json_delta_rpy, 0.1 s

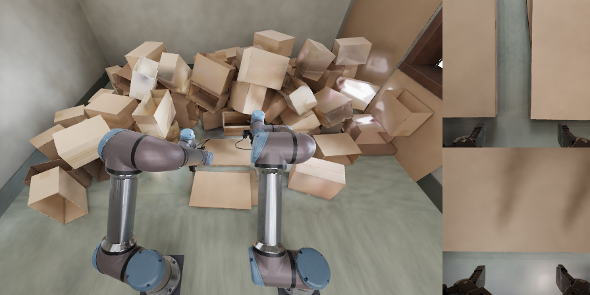R 768 -201 48, 0 0 -100, 100 -5 0, 87. L 627 211 37, 0 0 -100, -100 7 0, 88. Camera -100 6 1046, 66 2 -75, -1 -100 -3

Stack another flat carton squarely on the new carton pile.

{"left": {"position": {"x": -22.7, "y": 4.0, "z": -0.4}}}
